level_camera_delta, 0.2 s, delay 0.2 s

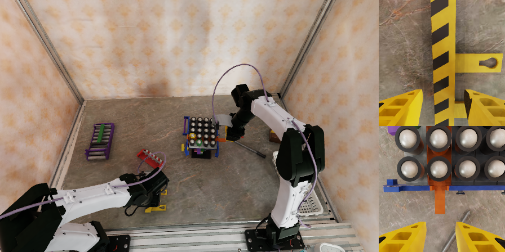R 177 696 513, -27 96 8, 7 -7 100, 30. L -146 805 275, 0 96 27, 100 0 0, 44. Camera 833, 1 78 62, 100 -2 0

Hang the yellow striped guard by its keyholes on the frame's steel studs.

R498501500499499500501 L501506501498499499501
